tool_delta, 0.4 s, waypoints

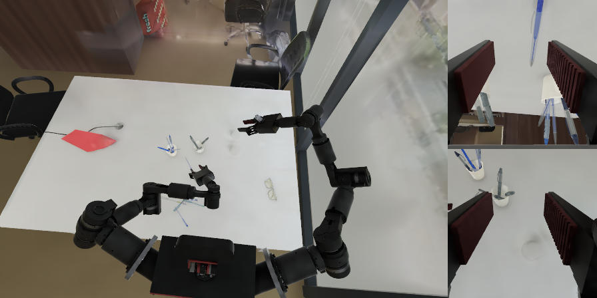R 119 1005 692, -64 67 38, 52 1 86, 47. L -142 1306 583, -33 73 59, -88 0 -48, 48. Camera 1367, 2 88 48, 100 -2 0

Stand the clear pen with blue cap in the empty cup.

R501502499500500500502 L510523533498499501502
